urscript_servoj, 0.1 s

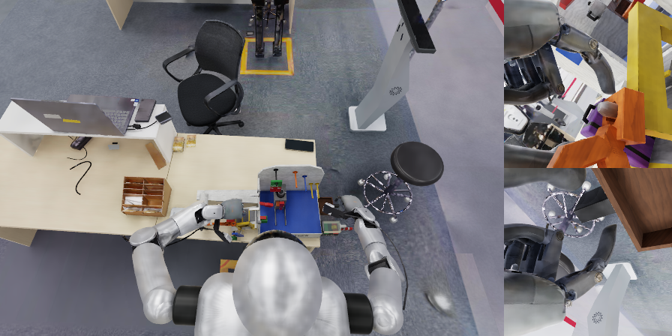R joints -31 -26 33 -44 40 4 -12, 478 -346 21, 2 19 -98, 100 4 3, 40, tips 47 118 109, 43 168 117, 15 109 55, -1 115 59, -24 114 57. L joints -51 34 -78 -82 -76 5 -25, 396 143 111, 54 -3 -84, -3 100 -6, 47, tips 44 -115 100, 45 -160 130, 17 -105 64, 1 -110 63, -23 -110 63. Camera -19 39 1316, 47 3 -88, 4 -100 -1
servoj([-0.5428, -0.4613, 0.5744, -0.7679, 0.6945, 0.0697, -0.2108]) # right
rq_move(150) # right
set_thumb([0.047, 0.118, 0.109]) # right
set_index([0.043, 0.168, 0.117]) # right
set_middle([0.015, 0.109, 0.055]) # right
set_ring([-0.001, 0.115, 0.059]) # right
set_little([-0.024, 0.114, 0.057]) # right
servoj([-0.8921, 0.5872, -1.3609, -1.4245, -1.3240, 0.0786, -0.4448]) # left
rq_move(124) # left
set_thumb([0.044, -0.115, 0.100]) # left
set_index([0.045, -0.160, 0.130]) # left
set_middle([0.017, -0.105, 0.064]) # left
set_ring([0.001, -0.110, 0.063]) # left
set_little([-0.023, -0.110, 0.063]) # left

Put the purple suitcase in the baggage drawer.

rq_move(138) # right
set_thumb([0.047, 0.119, 0.109]) # right
servoj([-0.8855, 0.5797, -1.3596, -1.4010, -1.3203, 0.0959, -0.4412]) # left
rq_move(118) # left
set_thumb([0.043, -0.116, 0.099]) # left
set_index([0.045, -0.159, 0.130]) # left
